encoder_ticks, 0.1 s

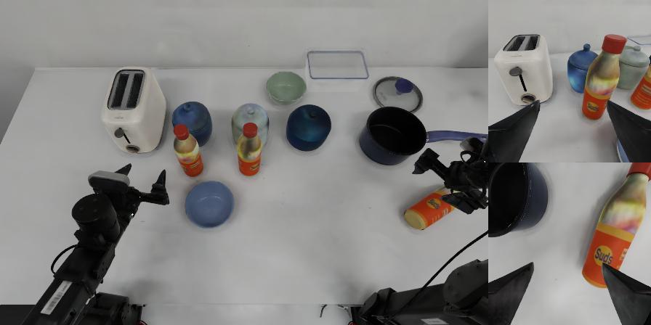R joints -33 92 82 -66 -10 14, 303 -464 119, 24 2 -97, -70 -69 -19, 87. L joints -8 47 24 6 2 0, 319 246 163, 93 -17 -33, -18 -98 1, 87. Camera 49 1 758, 44 1 -90, 0 -100 -1
1675,3097,2980,1301,1938,2207,87,1962,2586,2317,2119,2069,2053,87

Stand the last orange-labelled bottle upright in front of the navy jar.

1629,3173,3068,1214,1956,2217,88,1974,2569,2341,2075,2070,2055,88
